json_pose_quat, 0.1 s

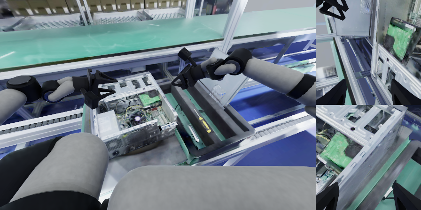R 555 -24 349, 40 68 -61, 86 -51 0, 60. L 467 237 378, 44 -81 -38, -18 34 -92, 48. Base. Camera 63 62 693, 69 0 -72, 0 -100 0
{"right": {"position": [0.555, -0.024, 0.349], "rotation": [0.218, -0.778, -0.446, -0.385], "gripper": 0.060}, "left": {"position": [0.467, 0.237, 0.378], "rotation": [0.134, -0.203, 0.807, -0.539], "gripper": 0.048}, "base": [0.000, 0.000, 0.000]}

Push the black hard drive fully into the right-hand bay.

{"right": {"position": [0.555, -0.025, 0.348], "rotation": [0.211, -0.777, -0.451, -0.385], "gripper": 0.077}, "left": {"position": [0.467, 0.237, 0.377], "gripper": 0.049}}
